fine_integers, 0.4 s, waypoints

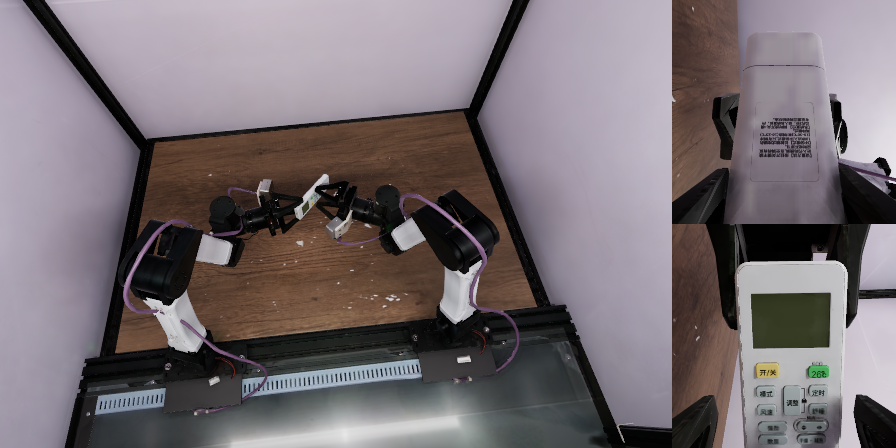R 350 -19 156, 44 90 0, 2 0 100, 72. L 324 38 160, 19 -98 -1, 2 0 100, 53. Camera -145 -25 921, 48 -3 -88, -11 -99 -2
34958,-1897,15623,4741,19736,19754,7242,32449,3790,15991,15689,1687,1338,5321

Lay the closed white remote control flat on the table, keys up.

35566,-1441,16081,4901,19561,19649,7176,32435,3787,16005,15686,1674,1338,1178
